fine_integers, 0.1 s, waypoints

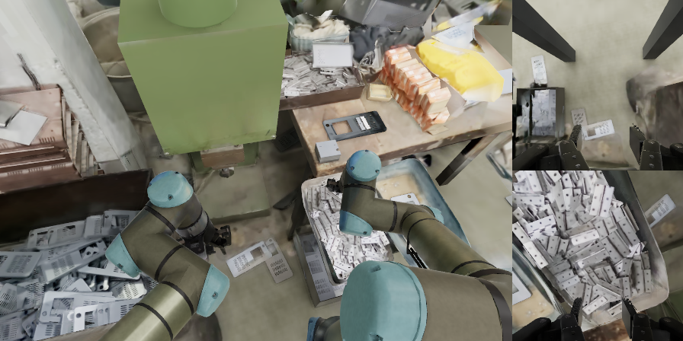R 463 -397 437, 23 -19 -95, 47 88 -6, 46. L 346 52 524, -12 -13 -98, 0 99 -14, 55. Camera 63 3 1358, 51 -13 -85, -24 -97 0
46294,-39670,43719,6864,27771,-1838,4602,34597,5165,52443,-192,-30172,2051,5456

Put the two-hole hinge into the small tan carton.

39459,-35954,37902,8474,25870,-2424,4535,34572,5191,52452,-247,-30167,1833,5457
